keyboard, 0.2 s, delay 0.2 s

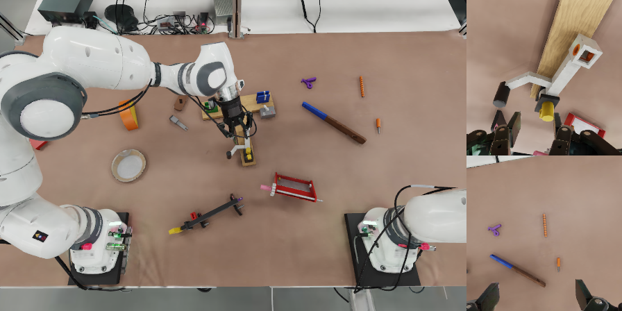R 567 423 623, 6 100 5, 99 -5 -14, 85. L 19 813 376, 24 82 -52, 89 3 45, 40. Camera 934, -1 94 35, 100 1 0

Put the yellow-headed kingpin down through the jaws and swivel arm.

L> d5 r6 s4 i2 e8
